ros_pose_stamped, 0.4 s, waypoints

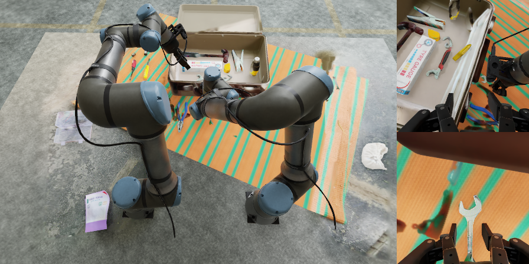R 506 -31 11, 0 0 -100, 16 -99 0, 45. L 638 93 248, 1 -50 -87, -92 -34 18, 60. Camera -173 -10 1034, 47 3 -88, 4 -100 -1
right_pose: {position: {x: 0.5059, y: -0.0314, z: 0.0107}, orientation: {x: -0.997, y: -0.082, z: 0.001, w: 0.000}}
right_gripper: {position: 0.0447}
left_pose: {position: {x: 0.6378, y: 0.0935, z: 0.2485}, orientation: {x: 0.804, y: -0.536, z: 0.147, w: 0.210}}
left_gripper: {position: 0.0603}

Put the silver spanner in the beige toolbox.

right_pose: {position: {x: 0.5062, y: -0.0312, z: 0.0128}, orientation: {x: -0.997, y: -0.081, z: 0.001, w: 0.000}}
right_gripper: {position: 0.0048}
left_pose: {position: {x: 0.6378, y: 0.0933, z: 0.2487}, orientation: {x: 0.804, y: -0.536, z: 0.147, w: 0.210}}
left_gripper: {position: 0.0600}
